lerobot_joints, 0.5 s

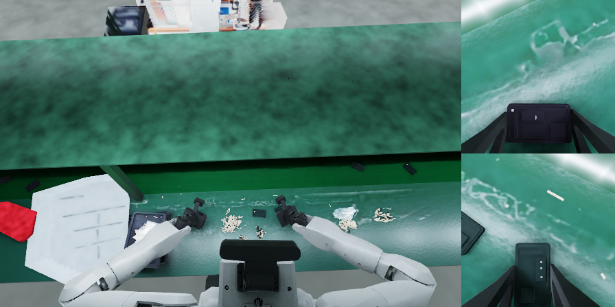R joints -24 -60 66 116 -74 -36 -32, 436 -173 16, 44 24 -87, 49 -87 1, 38. L joints 5 65 -46 -117 71 36 -26, 421 247 14, 45 -22 -87, -42 -91 1, 68. Camera 54 49 1387, 47 3 -88, 1 -100 -2
{"right_j1.pos": -23.7, "right_j2.pos": -60.1, "right_j3.pos": 65.7, "right_j4.pos": 116.2, "right_j5.pos": -74.3, "right_j6.pos": -36.5, "right_j7.pos": -31.7, "right_grip.pos": 43, "left_j1.pos": 4.8, "left_j2.pos": 65.4, "left_j3.pos": -46.0, "left_j4.pos": -117.1, "left_j5.pos": 70.8, "left_j6.pos": 36.0, "left_j7.pos": -25.7, "left_grip.pos": 75}

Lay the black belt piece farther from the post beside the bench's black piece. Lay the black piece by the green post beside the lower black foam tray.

{"right_j1.pos": -23.9, "right_j2.pos": -60.4, "right_j3.pos": 65.6, "right_j4.pos": 116.6, "right_j5.pos": -74.7, "right_j6.pos": -36.7, "right_j7.pos": -31.8, "right_grip.pos": 60, "left_j1.pos": 5.0, "left_j2.pos": 65.6, "left_j3.pos": -45.9, "left_j4.pos": -117.4, "left_j5.pos": 71.0, "left_j6.pos": 36.1, "left_j7.pos": -25.9, "left_grip.pos": 93}
